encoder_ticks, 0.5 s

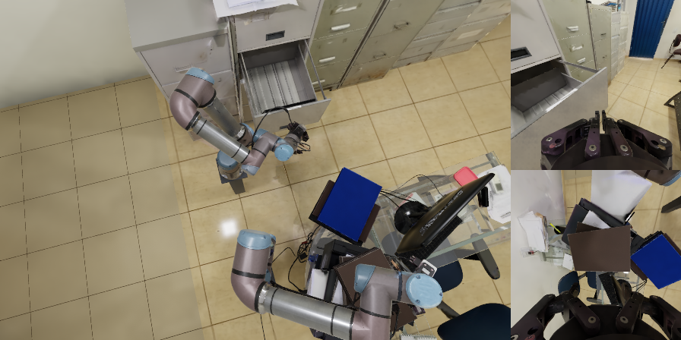R joints 65 -96 67 -81 -96 -28, 482 -413 1336, 28 -24 -93, -1 97 -25, 88. L joints 45 -119 143 -116 -38 103, 424 368 988, 57 55 -62, 61 -78 -13, 7. Camera 39 -107 2306, 6 23 -97, 97 -26 0
2788,951,2815,1125,961,1729,88,2564,695,3674,726,1616,3219,7

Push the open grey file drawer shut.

2788,951,2815,1125,961,1729,88,2817,797,3652,540,1496,3271,0
